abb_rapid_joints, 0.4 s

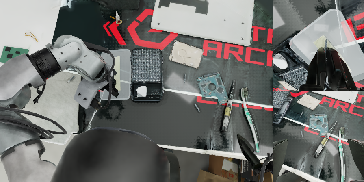R joints 10 -36 -66 -48 16 73 84, 173 -268 169, 73 38 -57, 41 -91 -7, 82. L joints -90 56 -80 9 45 -67 -38, 257 93 43, 2 -18 -98, 48 86 -15, 3. Camera 106 -5 692, 22 4 -98, 17 -99 0
T_ROB_R: MoveAbsJ [10.1,-36.0,-66.2,-48.5,16.0,72.7,84.3], vmax, fine, tool0;
T_ROB_R: g_MoveTo 81.8;
T_ROB_L: MoveAbsJ [-89.6,56.0,-79.9,8.6,45.0,-67.0,-37.8], vmax, fine, tool0;
T_ROB_L: g_MoveTo 2.7;

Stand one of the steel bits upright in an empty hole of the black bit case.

T_ROB_L: MoveAbsJ [-92.0,51.4,-80.2,-15.5,53.4,-80.2,-40.1], vmax, fine, tool0;
T_ROB_L: g_MoveTo 0.0;
